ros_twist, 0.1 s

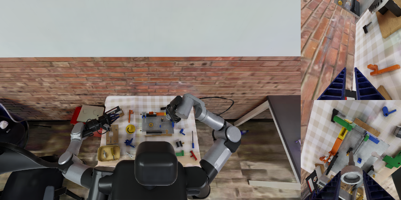R 387 -133 315, 20 14 -97, -83 -51 -24, 40. L 447 242 179, 44 -88 -18, -53 -9 -84, 18. Camera 25 -4 1296, 45 0 -89, -1 -100 0

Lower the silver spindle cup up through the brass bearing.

right_twist: {linear: {x: -0.013, y: 0.068, z: 0.007}, angular: {x: 0.05, y: 0.19, z: -0.15}}
right_gripper: {position: 0.026}
left_twist: {linear: {x: 0.000, y: 0.000, z: 0.000}, angular: {x: 0.00, y: 0.00, z: 0.00}}
left_gripper: {position: 0.017}
